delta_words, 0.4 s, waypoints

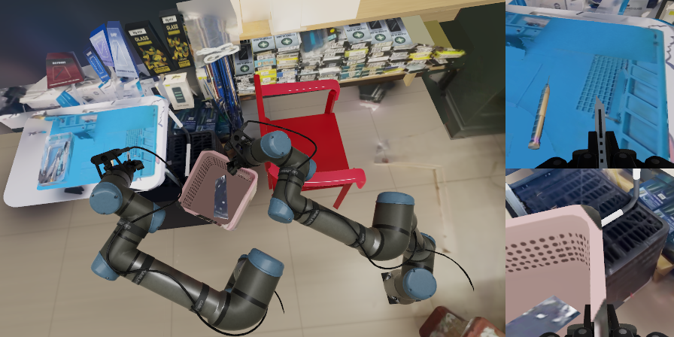R -169 939 473, -57 78 24, 50 10 86, 12. L -520 858 446, -28 66 69, 94 2 35, 10. Camera 1516, -8 90 43, 100 9 0

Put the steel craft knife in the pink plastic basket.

R right 0 close 12 L right 152 down 2 near 28 tipnear 8 cw 10 tipright 2 close 10
